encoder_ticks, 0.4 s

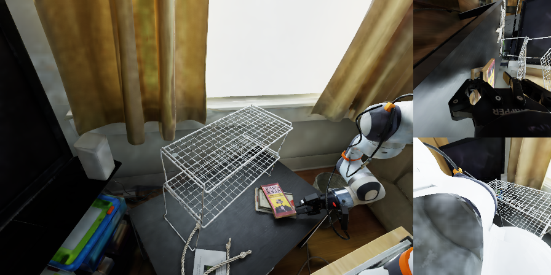R joints -36 83 -15 -89 72 99 -87, 366 -175 66, 29 85 -44, 15 41 90, 61. Camera 47 461 868, 72 -32 -62, -36 -93 7
1643,2992,1877,1034,2864,3170,1056,61

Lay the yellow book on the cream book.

1610,2909,1877,915,2877,3169,1027,60
